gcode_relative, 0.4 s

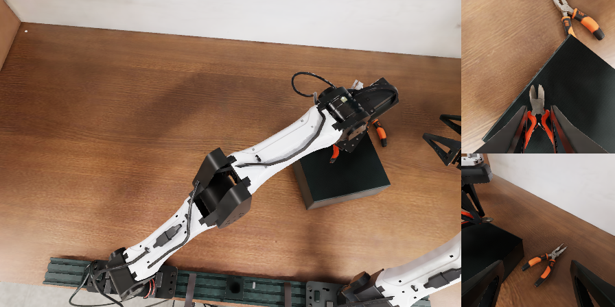R 382 -415 183, 63 71 -31, 75 -66 3, 66. L 378 -200 132, 38 -23 -90, -52 -85 -1, 25. Camera 8 32 803, 39 3 -92, 10 -100 1

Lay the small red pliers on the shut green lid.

T1 G91 G1 X0.0 Y0.0 Z0.0 A0.0 B0.0 C0.0 S66.5
T2 G91 G1 X-29.7 Y-27.6 Z-9.0 A-2.1 B-1.2 C6.2 S0.0
